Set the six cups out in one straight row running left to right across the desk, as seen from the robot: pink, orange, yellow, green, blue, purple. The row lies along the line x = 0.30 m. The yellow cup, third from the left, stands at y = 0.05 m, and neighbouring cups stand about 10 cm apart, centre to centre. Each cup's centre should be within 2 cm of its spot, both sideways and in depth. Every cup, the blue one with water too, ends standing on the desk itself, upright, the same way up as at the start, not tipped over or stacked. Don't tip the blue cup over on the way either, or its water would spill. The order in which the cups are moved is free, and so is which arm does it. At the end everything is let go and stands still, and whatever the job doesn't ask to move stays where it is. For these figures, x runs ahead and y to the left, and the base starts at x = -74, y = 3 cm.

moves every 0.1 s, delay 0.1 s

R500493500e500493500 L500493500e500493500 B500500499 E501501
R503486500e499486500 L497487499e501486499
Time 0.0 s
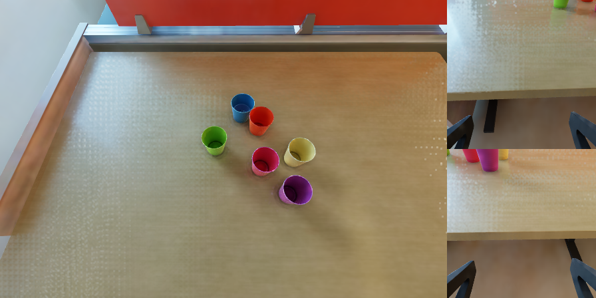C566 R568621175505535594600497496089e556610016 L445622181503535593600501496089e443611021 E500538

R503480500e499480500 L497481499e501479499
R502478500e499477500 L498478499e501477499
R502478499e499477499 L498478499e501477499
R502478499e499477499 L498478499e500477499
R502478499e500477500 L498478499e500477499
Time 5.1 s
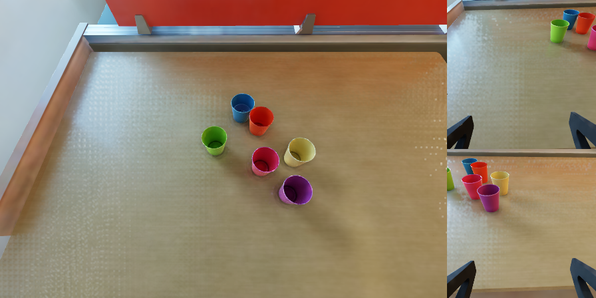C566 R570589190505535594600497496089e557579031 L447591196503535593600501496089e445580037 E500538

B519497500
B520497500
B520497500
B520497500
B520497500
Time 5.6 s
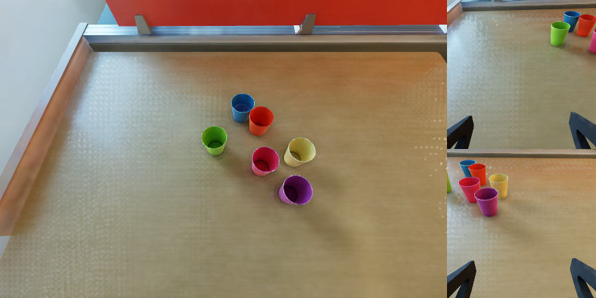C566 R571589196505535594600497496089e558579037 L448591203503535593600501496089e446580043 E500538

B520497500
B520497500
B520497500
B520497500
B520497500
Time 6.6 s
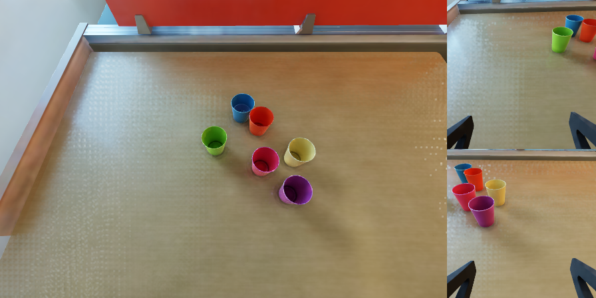C566 R573589209505535594600497496089e560579050 L449591216503535593600501496089e447580056 E500538

B519497500
B519497500
B519497500
B520497500
B520497500
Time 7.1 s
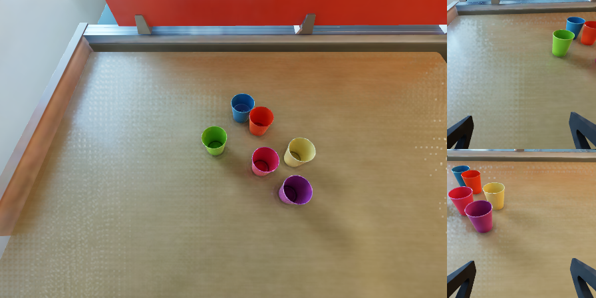C566 R573589215505535594600497496089e561579056 L450591222503535593600501496089e448580062 E500538

B520497500
B520497500
B520497500
B520497500
B520497500
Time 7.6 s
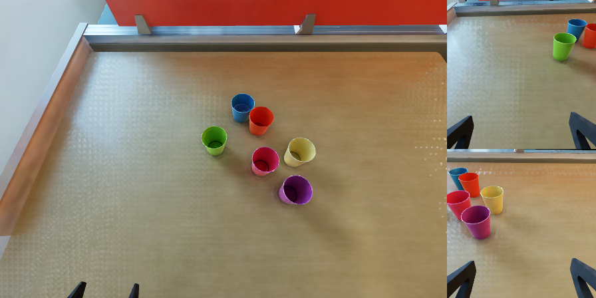C566 R574589221505535594600497496089e562579062 L451591228503535593600501496089e449580068 E500538

B520496500
B520496499
B520496500
B520497500
B520497500
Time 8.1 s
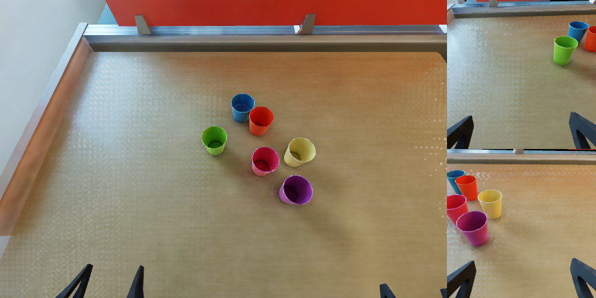C566 R575589227505535594600497496089e563579068 L452591234503535593600501496089e450580074 E500538

B520497500
B520497500
B519497500
B519497500
B519497500
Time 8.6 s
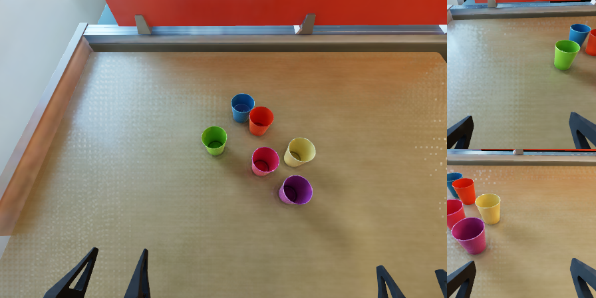C566 R576589234505535594600497496089e563579075 L452591240503535593600501496089e450580081 E500538

B520497500
B520497500
B520497500
B520497500
B520496500
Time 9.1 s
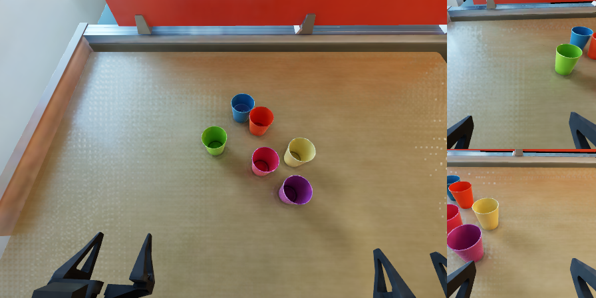C566 R577589241505535594600497496089e564579082 L453591247503535593600501496089e451580087 E500538

B520496500
B520496500
B520497500
B520497500
B520497500
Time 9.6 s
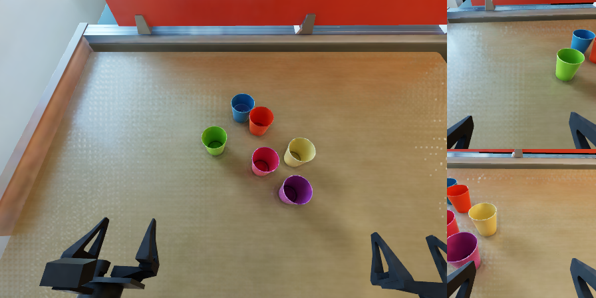C566 R578589247505535594600497496089e565579088 L454591253503535593600501496089e452580094 E500538

B520497500
B520497500
B520497500
B519497500
B519497500
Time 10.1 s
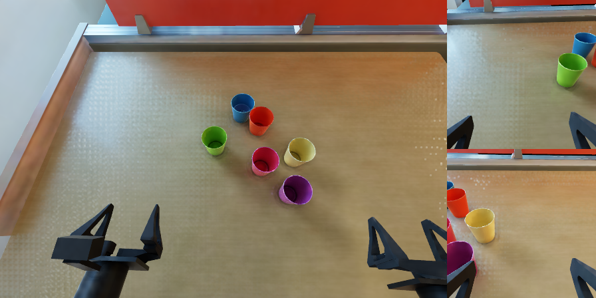C566 R578589253505535594600497496089e566579094 L455591260503535593600501496089e453580100 E500538

B519497500
B520497500
B520497500
B520496500
B520496500
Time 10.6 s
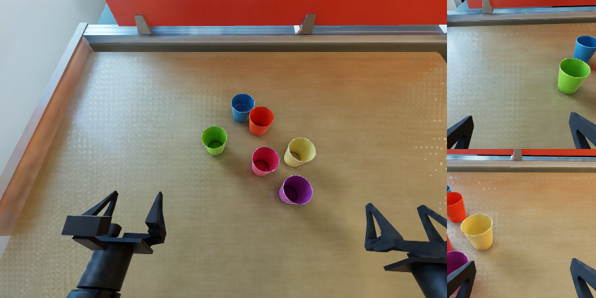C566 R579589259505535594600497496089e567579100 L456591266503535593600501496089e454580106 E500538

B515497500
B510498500
B505498500
hold
hold
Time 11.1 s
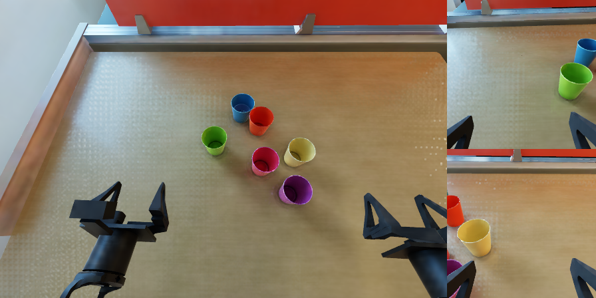C566 R580589263505535594600497496089e567579105 L456591270503535593600501496089e454580110 E500538

hold
R497501501499498499500 L506501507499503501500
R494503502498496499500 L513502513498506503500
R491504503496493498500 L520503520496511505500
R489506503495490496500 L524504525496514506500
R488505505495488496500 L523504527495515508500
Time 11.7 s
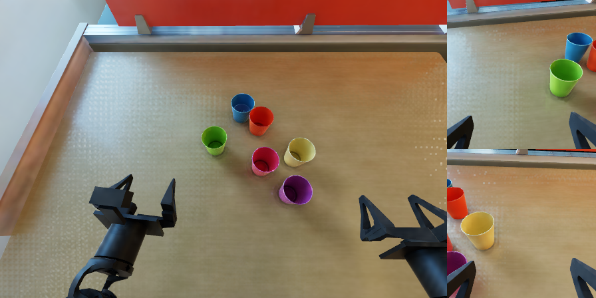C566 R578592263500539592600496502089e571579105 L463593274511539591599504486089e449582117 E500538

R489505505495488495500 L522504527495516509500
R490505504495489495500 L522502526495517509500
R489504504495488495500 L520502525495516509500
R491505504494488496500 L518502525495516509500
R492504504494488495500 L518502524495517509500
